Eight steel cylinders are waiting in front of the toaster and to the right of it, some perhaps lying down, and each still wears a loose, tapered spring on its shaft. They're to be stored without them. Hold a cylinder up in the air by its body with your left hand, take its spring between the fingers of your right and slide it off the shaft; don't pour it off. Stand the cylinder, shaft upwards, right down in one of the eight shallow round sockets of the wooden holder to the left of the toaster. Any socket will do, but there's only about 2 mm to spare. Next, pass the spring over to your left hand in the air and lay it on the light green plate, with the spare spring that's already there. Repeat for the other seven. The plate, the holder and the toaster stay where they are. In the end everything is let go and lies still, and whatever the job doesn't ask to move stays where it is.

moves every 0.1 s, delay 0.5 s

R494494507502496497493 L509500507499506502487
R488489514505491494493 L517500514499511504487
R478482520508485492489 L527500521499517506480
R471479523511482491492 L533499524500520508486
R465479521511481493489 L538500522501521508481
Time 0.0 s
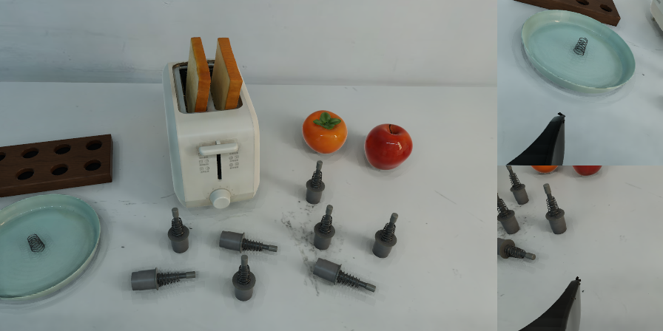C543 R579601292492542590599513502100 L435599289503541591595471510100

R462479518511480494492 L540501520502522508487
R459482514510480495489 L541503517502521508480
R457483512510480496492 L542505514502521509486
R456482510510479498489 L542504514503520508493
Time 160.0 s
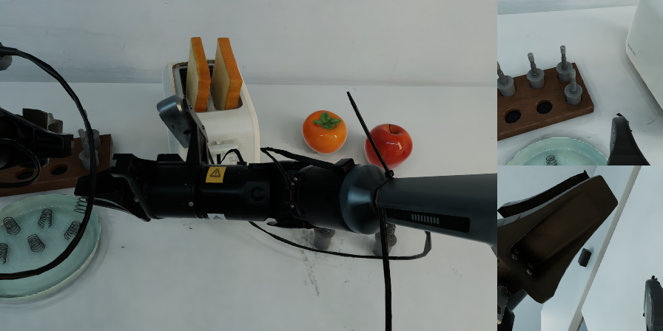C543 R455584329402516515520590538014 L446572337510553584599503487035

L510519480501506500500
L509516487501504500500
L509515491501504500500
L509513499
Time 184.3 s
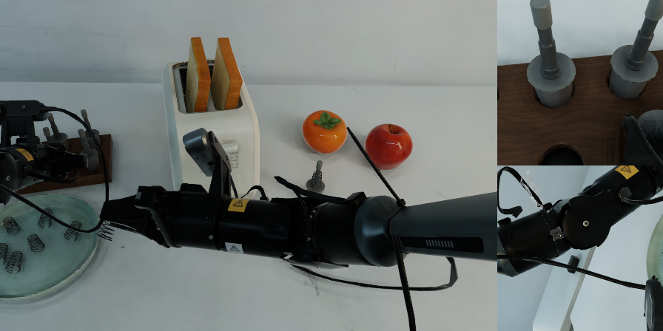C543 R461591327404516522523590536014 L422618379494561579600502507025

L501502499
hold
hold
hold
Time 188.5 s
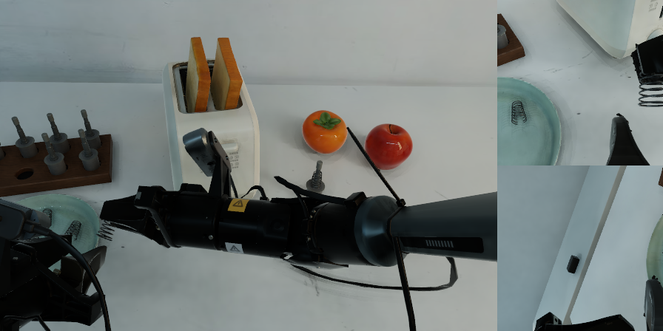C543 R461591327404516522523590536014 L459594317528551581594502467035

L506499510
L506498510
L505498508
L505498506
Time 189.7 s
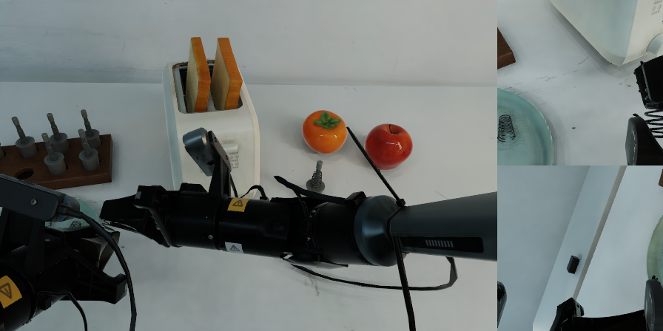C543 R461591327404516522523590536014 L462596322529551581594501466017

R499501498500499500510
L500502499
L500502498
L500502498
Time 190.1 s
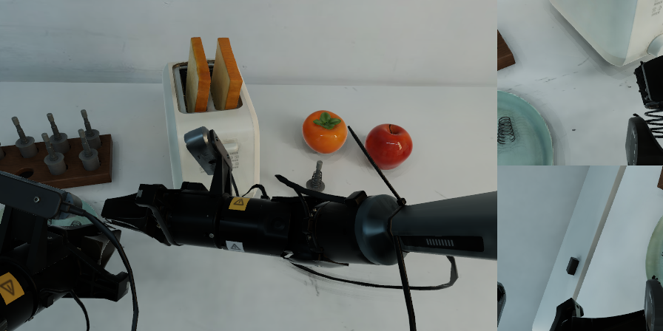C543 R461591327404516523523590536019 L462596323529551581594502466017

L500502499
hold
hold
R504499500 L489503502499497500490
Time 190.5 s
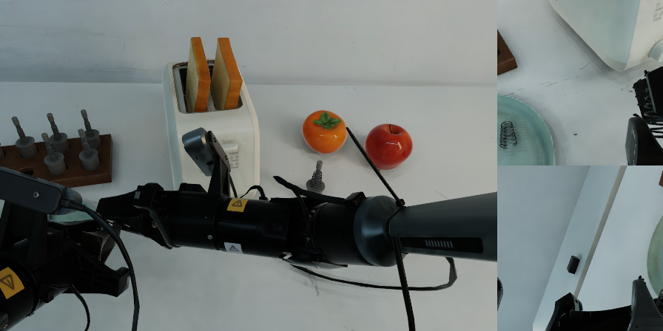C543 R461591327404516522523590536029 L462595324528551581594502466017

R508498501501500500500 L479505505499493501490
R511497500 L470514503496490501490
R513496500502501500500 L467522500493489502490
R513492499503500500500 L466530498489489503490
R512491498505500499500 L467533497486489503490
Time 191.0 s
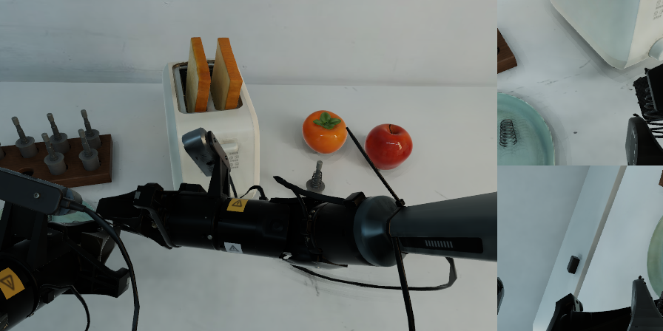C543 R461591327404516522523590536029 L462595324528551581594502466017

R512489499506500499500 L468533500483489503490
R513489499507499499500 L469531504481489502490
R513489500508499499500 L474523514480490502490
R514488500508499498500 L478516522480491502490
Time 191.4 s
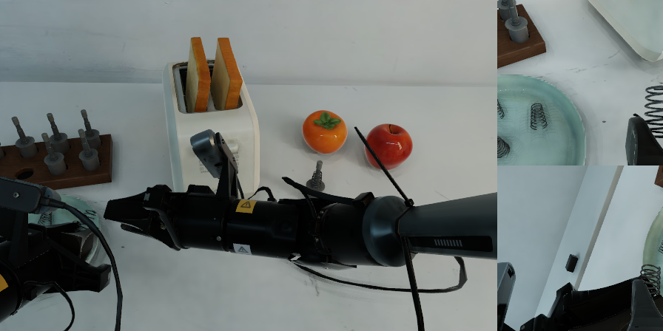C543 R464592327404516522524590536029 L452600325518556581597502477017

R513488499509499498500 L484511527480494502490
R512487499509499498500 L488509528481495501490
R511488500509499498500 L492512520486497501490
R511488501509499498500 L494515511490498501490
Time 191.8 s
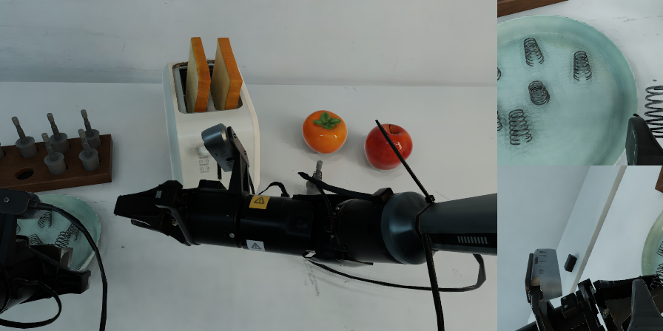C543 R468589327404516522524588542029 L442610326507572569599501489017

R511488501510500498500 L497522504495499500490
R511489501510500498500 L499526501
R511489501510500498500 L498524501
R511489501510500497500 L498521501
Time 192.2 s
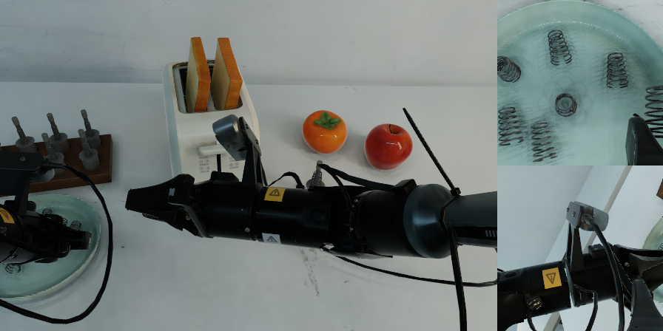C543 R471586326404516522526583549029 L439613335502584554600501494017

R511488500510500497500 L498513501500499500514
R511488500509500497500 L498507500500499500508
R512489501509500497500 L498492499
R513491502509500497500 L498480499
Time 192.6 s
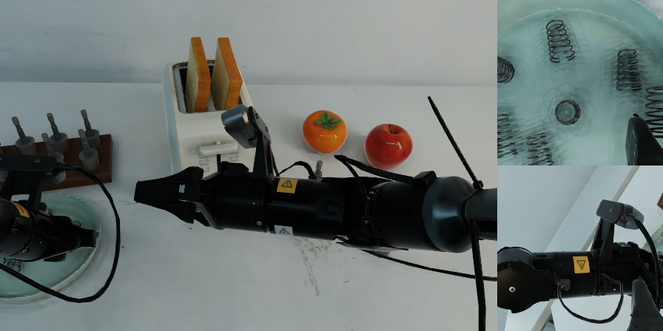C543 R474582327404516523527577558029 L439621336502587549600501494017

R513491502509501497500 L498474499
R513490501509501497500 L498471501
R513489500510501497500 L508477501504503500500
R513489500510501497500 L518482501505506500500
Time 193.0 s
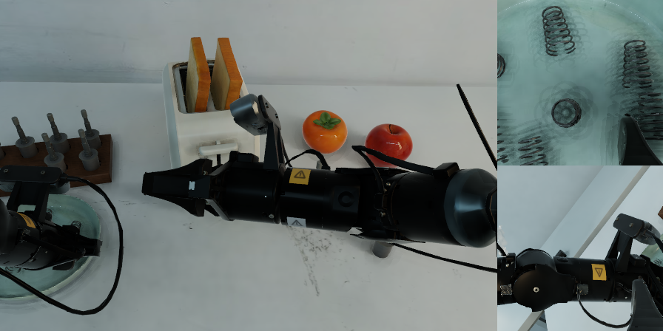C543 R476579327404515523527572564029 L439623336502587549600501494025

R513490501510501496500 L531487500508510500505
R514490501509501496500 L538491500510513499505
R514491501509501496500 L542494500511514499509
R514492501509502496500 L542495501511514499507
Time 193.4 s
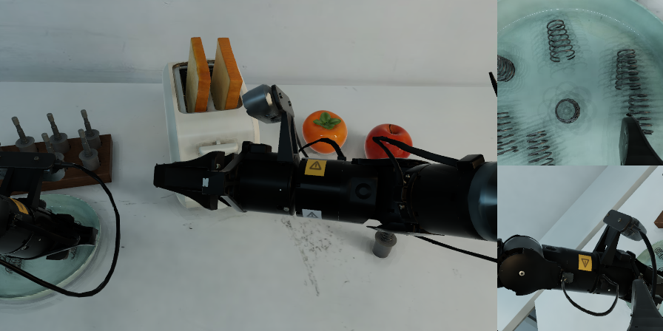C543 R480576327404515524528565571029 L439616336502587549600501494025

R514492501509502496500 L543494501510513498510
R514492501509502496500 L544495501509513497507
R513492501509502496500 L543497501508512497509
R513493502509502496500 L543500500508512497506
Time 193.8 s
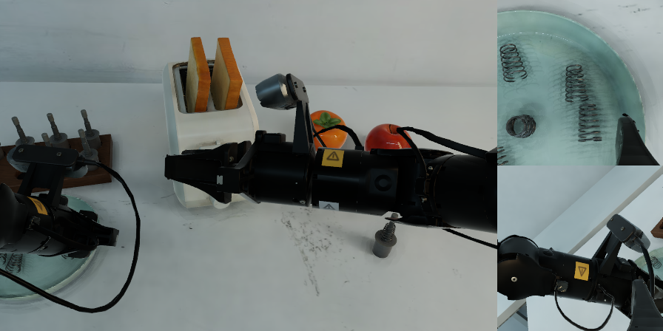C543 R483572327404515525529557577029 L451614336510583555598501480032

R513494502509502496500 L543501499507512498500
R513494502509502496500 L543500498507512498500
R513495501509502496500 L544499498507512497500
R513494501509502496500 L545497500507511496500
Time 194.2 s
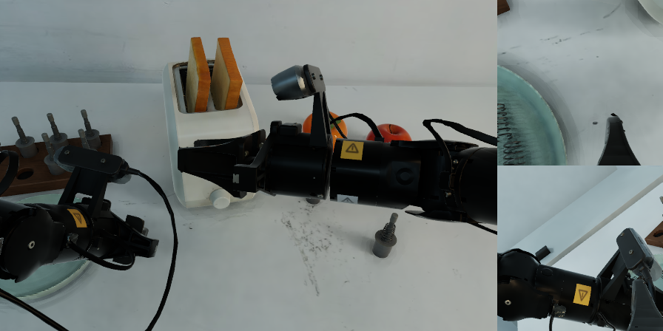C543 R487568326405515526530548583029 L467612336522576561594501465046

R513494501509501496500 L545496502507510496500
R512495501509501496500 L545495502507510496500
R512495501509501496500 L546494502507510496500
R511495500509501496500 L545494502506509496500
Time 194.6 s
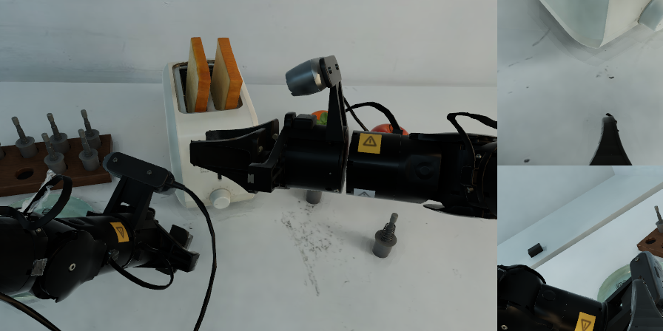C543 R490566326405515528532539587029 L482613335533571562588501452047

R511494499508501496500 L545494502506509496500
R511494499508501496500 L545494502506509495500
R511495500508501496500 L544493502506508495500
R511496500509501496500 L545493501505508495500
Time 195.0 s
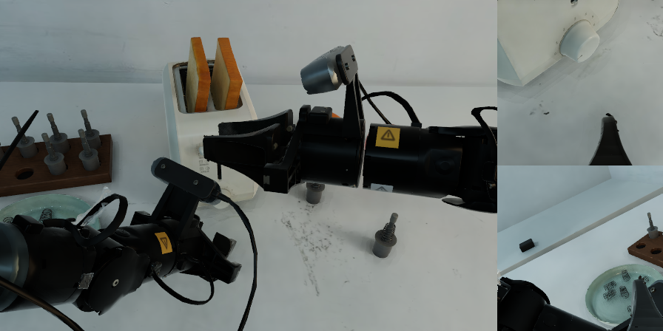C543 R493564326406516529533529590029 L497612335543566562582501442047

R511496500509500496500 L546493500505508496500
R511496500509500496500 L545493500505508496500
R510496499508500497500 L545494500505508496500
R508496499507500497500 L543495500505507496500
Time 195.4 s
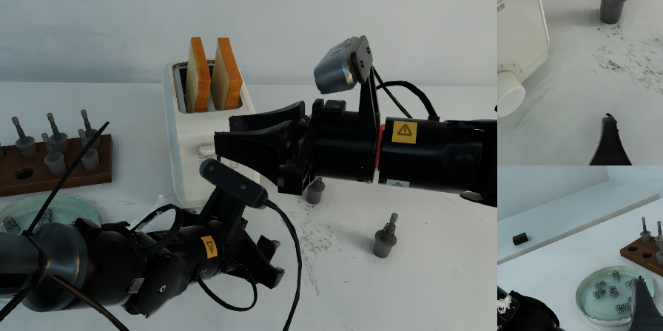C543 R496562326406517530533522592029 L509612335550562560576501435047

R507497498506500498500 L539495499504506496500
R506497499504500498500 L531496499504505497500
R505497499504500498500 L525497501503504497500
R505497499503500499500 L521498502503503497500
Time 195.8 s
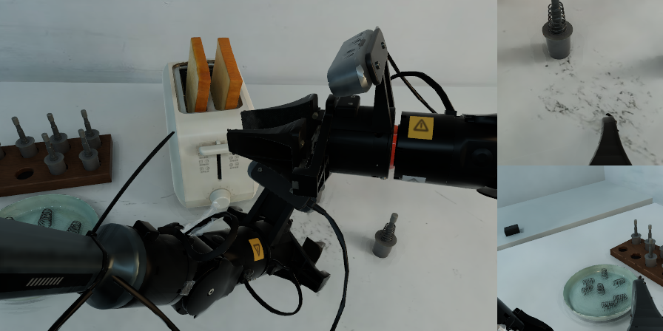C543 R499561326407518531533511594029 L526611335558557558570501428047

R505497499503501499500 L518499503503503498500
R504497499503501499500 L516499502502502498500
R504498500503501499500 L514498502502502498500
R504499500 L512498501502502498500
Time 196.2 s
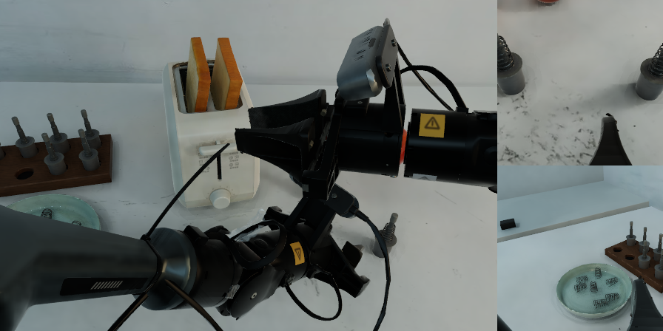C543 R500561326407518531533507594029 L535611334563555556566501425047

R504499501 L511498501502502498500
R504499500502501499500 L511498501502502498500
R503499501 L511497502502501498500
R503499500 L509496501
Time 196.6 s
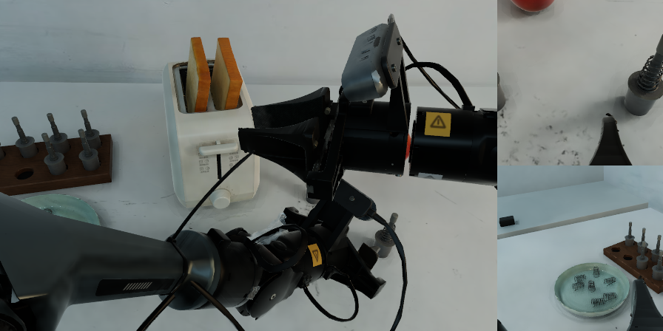C543 R500560326407518531532504594029 L540612335564553555564502423047

R503500501 L506496501
R502499501 L503496501
L502496502
L502496502
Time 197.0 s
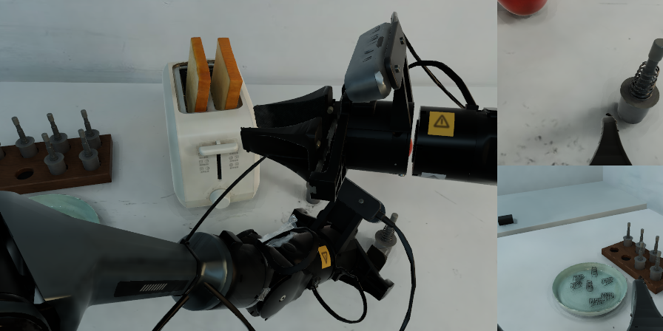C543 R501560326407518532533502595029 L543613335565553554563502422047

L501496502
L501497502
L501498501
hold
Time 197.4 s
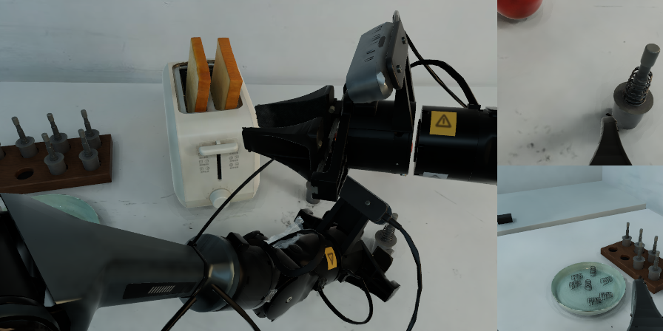C543 R501560326407518532533502594029 L544613335566552554563502422047

hold
hold
hold
L505506506
L511513513
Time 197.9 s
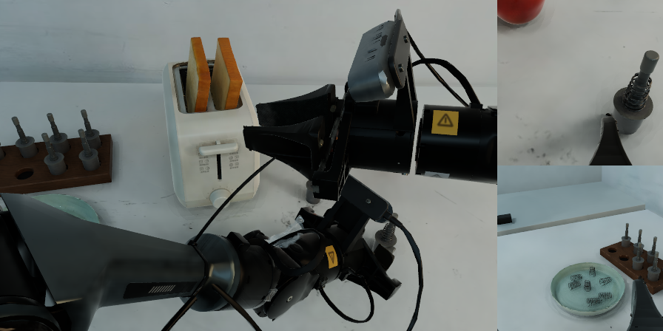C543 R502560326407518532533502594029 L544612335566551555563502422047

L516519517
L518523519
L514519516
L510515512
L505509507
L502505505
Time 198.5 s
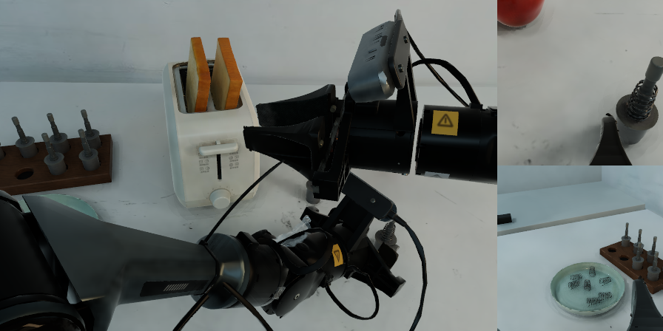C543 R502560326407518532533502594029 L548615338567550555563502422047

L499503503499500501460
L498503502499500501460
L497503501499500501468
L497503501499500502476
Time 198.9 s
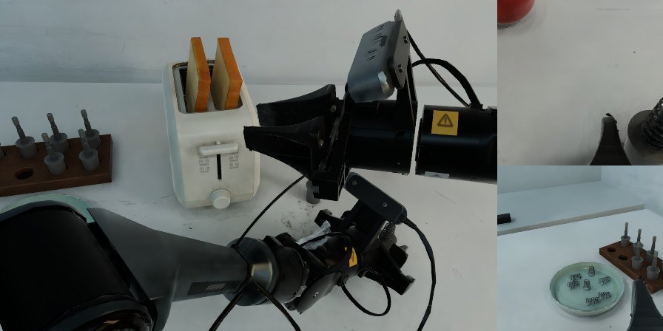C543 R502560326407518532533502594029 L553621342567550555563502422047

L497503501499500502475
L497503501500500502475
L494495498
L490488496
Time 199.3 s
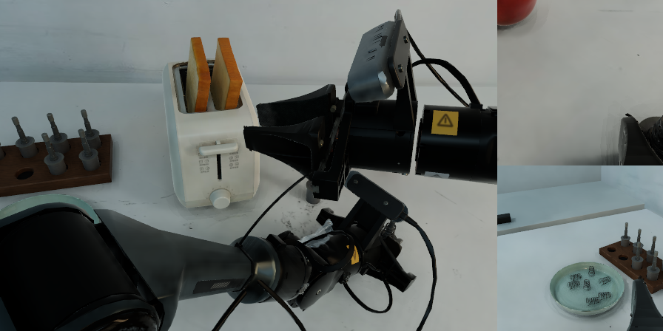C543 R502560326407518532533502594029 L553621343567550555563501422026

L480483492499499501490
L471477489500498500490
L466475489501497499490
L465472489502497498490
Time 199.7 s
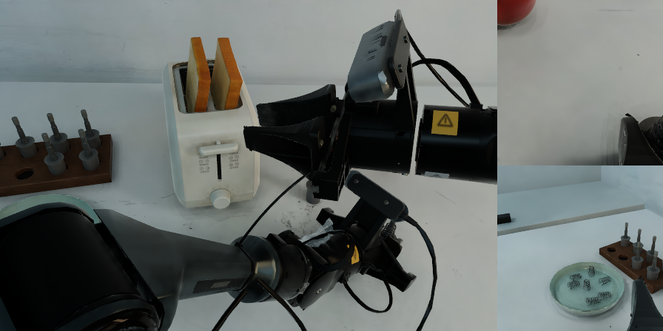C543 R502560326407518532533502594029 L553621343567550555563502422026

L466471489503497497490
L466473489504497496490
L466475489504497496490
L465477489504496496490
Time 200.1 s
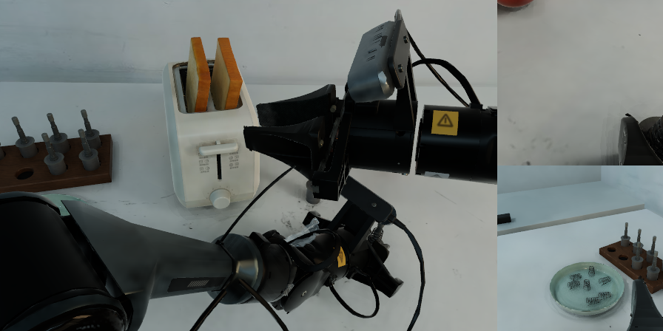C543 R502560326407518532533502594029 L543619338563555554564502423026

L465477488503496496490
L465476488504496496490
L464476489504496496490
L464476489504495496490
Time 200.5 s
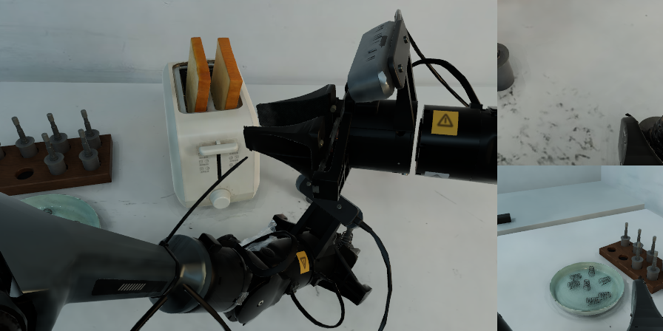C543 R502560326407518532533502594029 L532615334562556556566502425026

L464475489503495496490
L465475489503495496490
R496507495500497500500 L465475491503495496490
R493514490499495500500 L465475491503494497490
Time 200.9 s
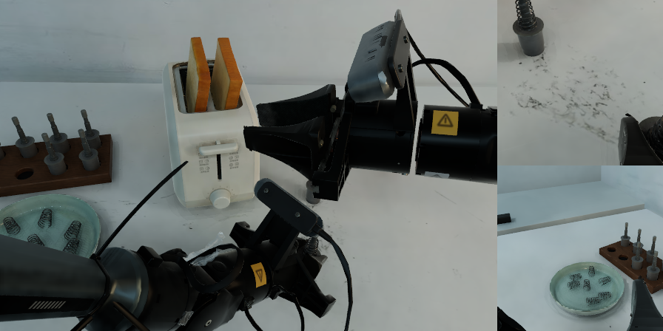C543 R502560326407518532533502594029 L520612328560555558568502427026

R489523485499492500500 L464476490503494497490
R486529482497490501500 L464477488503495498490
R483531480498488501500 L463479488502494498490
R482531479498488502500 L464480488502494498490
